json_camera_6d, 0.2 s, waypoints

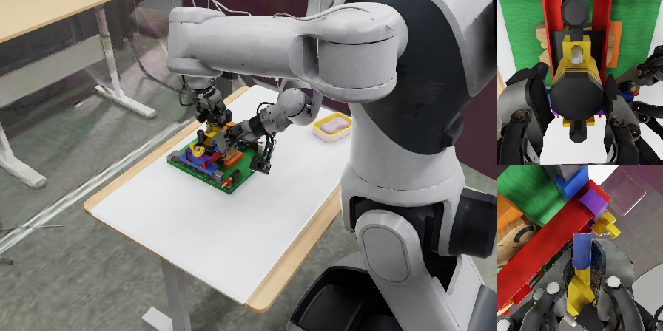R -78 -55 1290, -84 40 38, -48 -20 -85, 14. L -95 -127 1306, 15 61 78, 81 37 -45, 45. Camera 883, 0 -77 -64
{"right": {"position": [-0.078, -0.055, 1.290], "rotation": [0.269, 0.894, -0.359, -0.480, -0.199, -0.855], "gripper": 0.014}, "left": {"position": [-0.095, -0.127, 1.306], "rotation": [0.559, -0.704, 0.438, 0.815, 0.369, -0.448], "gripper": 0.045}}

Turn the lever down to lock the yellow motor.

{"right": {"position": [-0.077, -0.055, 1.292], "rotation": [0.227, 0.853, -0.469, -0.406, -0.355, -0.842], "gripper": 0.000}, "left": {"position": [-0.095, -0.127, 1.306], "rotation": [0.558, -0.709, 0.432, 0.816, 0.374, -0.440], "gripper": 0.000}}
